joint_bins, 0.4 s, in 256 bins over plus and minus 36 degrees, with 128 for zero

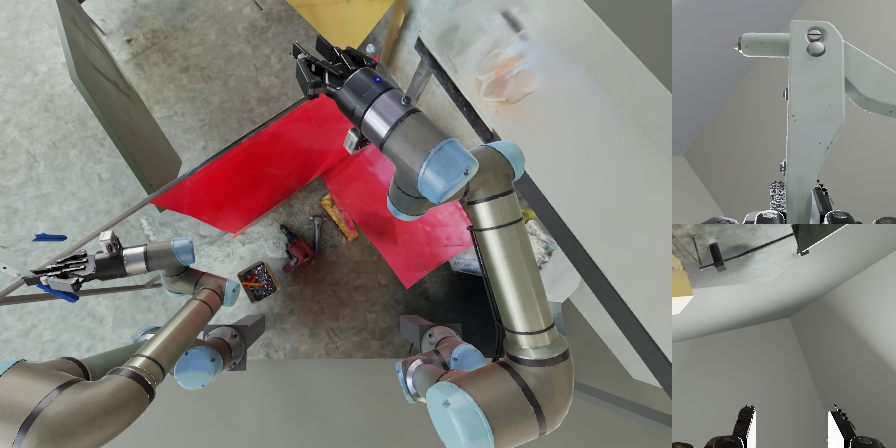R joints 108 -77 67 -159 -70 17, 641 45 1159, 76 62 -19, -54 77 35, 44. L joints 73 -86 144 -197 38 -169, 269 679 907, -21 89 40, 63 44 -64, 16. Camera 290 11 1568, 15 -2 -99, 0 -100 2

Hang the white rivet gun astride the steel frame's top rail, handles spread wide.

128 128 128 128 128 128 128 134 188 137 70 127 109 0
